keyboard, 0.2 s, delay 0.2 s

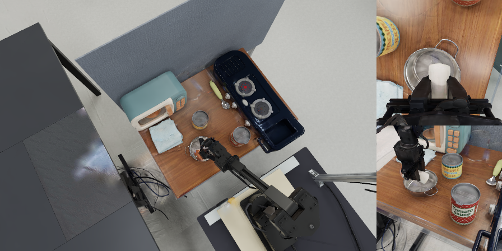R 67 815 107, -8 99 9, 59 12 -80, 18. Camera 889, 0 97 24, 100 0 0

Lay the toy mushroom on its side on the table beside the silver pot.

> d12 f8 s7 x7
